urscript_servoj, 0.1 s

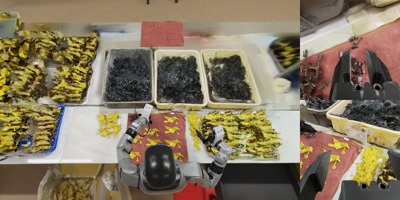R joints 9 -27 -51 -29 18 53 67, 242 -272 191, 87 40 -30, 39 -92 -8, 84. L joints -55 23 -48 33 -60 43 13, 411 34 36, 61 -28 -74, -42 -91 0, 21. Camera -102 47 1148, 50 -3 -87, -7 -100 -1
servoj([0.1551, -0.4637, -0.8968, -0.5079, 0.3208, 0.9170, 1.1780]) # right
rq_move(0) # right
servoj([-0.9676, 0.4080, -0.8371, 0.5770, -1.0521, 0.7586, 0.2276]) # left
rq_move(191) # left

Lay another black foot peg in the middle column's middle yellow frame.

servoj([-1.0421, 0.3123, -0.8516, 0.7803, -1.0248, 0.7279, 0.1775]) # left
